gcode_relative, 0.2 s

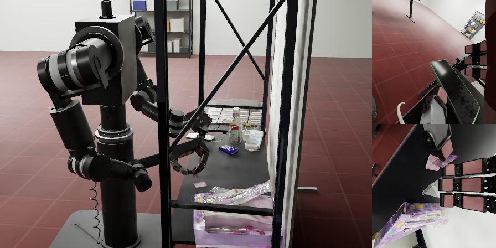R 398 -43 58, 39 63 -67, 92 -28 28, 12, tips -20 94 157, -34 106 136, -40 121 109, -37 141 85. L 346 496 28, 59 29 -75, 29 -95 -14, 93, tips -28 -95 161, 10 -193 196, 2 -216 171, 2 -234 140. Camera 518 -1775 925, -10 93 -34, 99 10 0

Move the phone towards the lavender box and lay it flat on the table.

T1 G91 G1 X0.0 Y0.0 Z0.0 A0.0 B0.0 C0.0 S10.8
T2 G91 G1 X0.3 Y-0.1 Z-0.5 A0.0 B0.0 C0.0 S92.2
